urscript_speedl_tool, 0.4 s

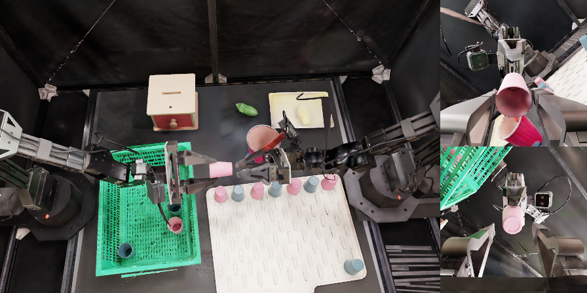R 34 743 308, -100 0 -5, 3 -71 -70, 52. L -33 742 306, 100 0 5, 3 71 -70, 39. Camera 968, -2 90 44, 100 2 0

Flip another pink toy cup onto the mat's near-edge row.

speedl(in_tool([-0.002, 0.002, 0.018, 0.00, 0.00, 0.00]), a=5) # right
rq_move(0) # right
speedl(in_tool([0.001, -0.002, 0.001, 0.00, 0.00, 0.01]), a=5) # left
rq_move(120) # left
